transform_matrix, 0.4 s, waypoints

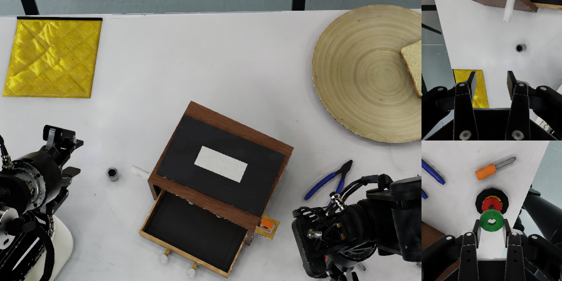R 270 -193 73, -3 14 -99, -97 -23 0, 34. L 422 215 200, 52 -25 -82, -80 20 -57, 45. Camera 101 5 1175, 33 -1 -94, -3 -100 0
right matrix: 0.226 -0.974 -0.028 0.270 -0.964 -0.228 0.137 -0.193 -0.140 -0.004 -0.990 0.073; gripper: 0.034
left matrix: -0.303 -0.800 0.518 0.422 -0.948 0.200 -0.247 0.215 0.094 -0.566 -0.819 0.200; gripper: 0.045

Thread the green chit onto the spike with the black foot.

right matrix: 0.228 -0.973 -0.031 0.269 -0.964 -0.230 0.137 -0.193 -0.140 -0.001 -0.990 0.053; gripper: 0.000
left matrix: -0.303 -0.800 0.517 0.422 -0.948 0.199 -0.247 0.215 0.095 -0.565 -0.819 0.201; gripper: 0.046
